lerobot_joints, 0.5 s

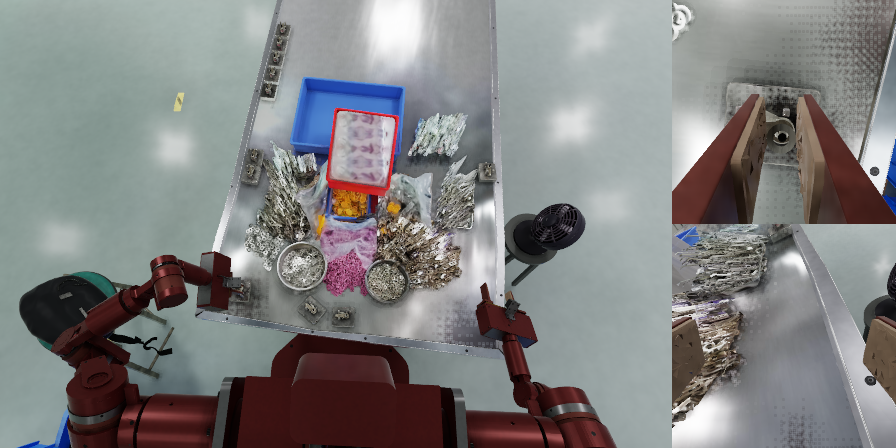R joints 60 -77 -73 -116 38 24 0, 330 -424 81, 91 -2 -41, -16 -93 -32, 74. L joints 52 52 -38 -117 -64 88 24, 309 304 67, 4 -34 -94, -100 -9 -1, 12. Camera 79 4 1167, 37 3 -93, 5 -100 -1
{"right_j1.pos": 59.5, "right_j2.pos": -76.8, "right_j3.pos": -72.6, "right_j4.pos": -115.6, "right_j5.pos": 38.4, "right_j6.pos": 24.2, "right_j7.pos": 0.4, "right_grip.pos": 100, "left_j1.pos": 51.7, "left_j2.pos": 51.6, "left_j3.pos": -38.3, "left_j4.pos": -117.3, "left_j5.pos": -63.5, "left_j6.pos": 87.7, "left_j7.pos": 24.2, "left_grip.pos": 16}

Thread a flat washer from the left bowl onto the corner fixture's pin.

{"right_j1.pos": 59.7, "right_j2.pos": -76.8, "right_j3.pos": -72.1, "right_j4.pos": -116.1, "right_j5.pos": 38.4, "right_j6.pos": 25.0, "right_j7.pos": 0.5, "right_grip.pos": 100, "left_j1.pos": 54.0, "left_j2.pos": 52.8, "left_j3.pos": -39.9, "left_j4.pos": -116.6, "left_j5.pos": -61.5, "left_j6.pos": 88.2, "left_j7.pos": 25.5, "left_grip.pos": 0}
